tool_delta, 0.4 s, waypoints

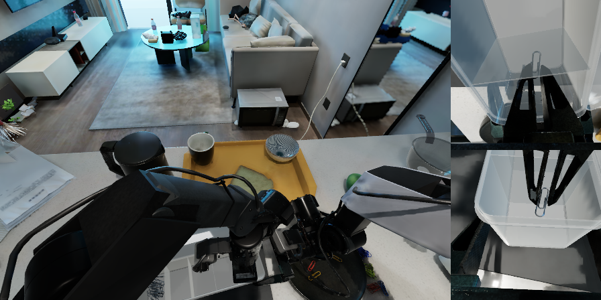R 69 540 128, -91 37 -20, -22 -1 97, 78. L 43 528 125, 6 100 0, -5 1 100, 7. Camera 573, 0 74 68, 100 0 0

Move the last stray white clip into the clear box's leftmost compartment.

R500500500500500500484 L504498460499500499493
